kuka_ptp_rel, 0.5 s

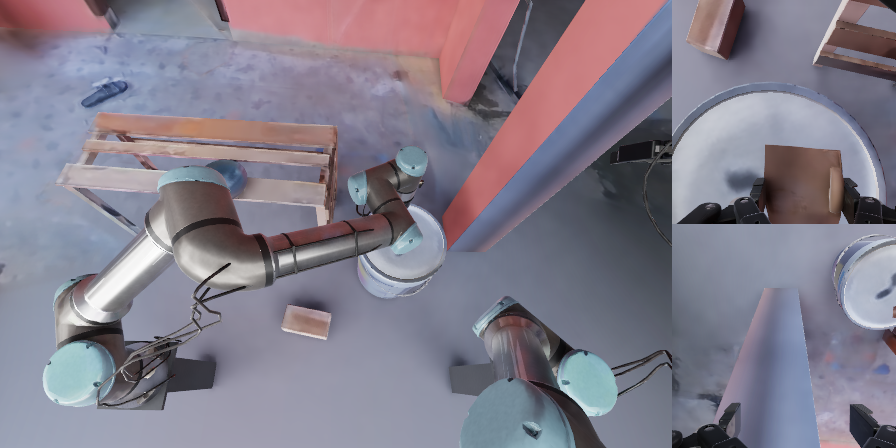R joints 45 -127 110 -96 -71 -41, 377 -565 871, 50 -3 -87, 1 100 -2, 88. L joints 25 -34 55 -111 -90 16, 464 -181 436, 0 1 -100, 99 16 0, 62. Camera 2 -10 1339, 44 1 -90, 2 -100 0

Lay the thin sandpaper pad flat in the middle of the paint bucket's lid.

L: PTP_REL {A1 -0.72, A2 1.29, A3 -1.39, A4 0.13, A5 -0.01, A6 -0.83}
L: GRIP(22.5)
